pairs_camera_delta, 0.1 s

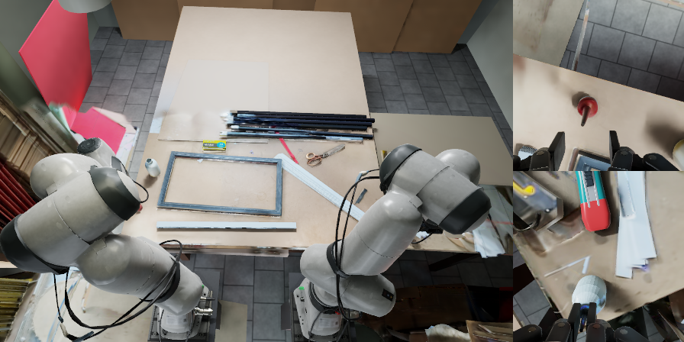R 660 242 1181, -3 50 86, 86 45 -23, 12. L -502 99 1146, -3 50 87, -24 -84 48, 46. Camera 1169, 3 -50 -87

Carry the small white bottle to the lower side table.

R: position x=+0 y=-1 z=-4 grip=+15 | L: position x=+0 y=+0 z=+0 grip=-1
